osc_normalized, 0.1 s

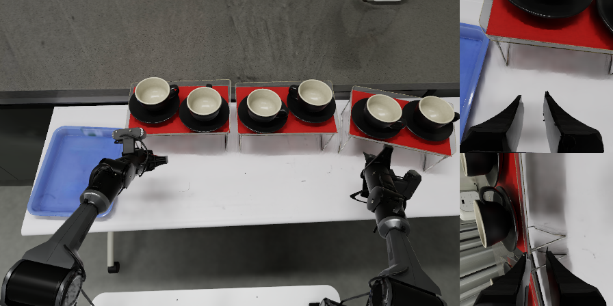R 387 -442 177, 78 -30 -56, -52 20 -83, 18. L 422 197 151, 59 -9 -80, 2 -99 13, 22. Camera 1 0 936, 48 -5 -88, -4 -100 3

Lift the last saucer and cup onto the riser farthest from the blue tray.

[0.000, 0.000, 0.000, 0.000, 0.000, 0.000, 0.64, 0.000, 0.000, 0.000, 0.000, 0.000, 0.000, 0.56]
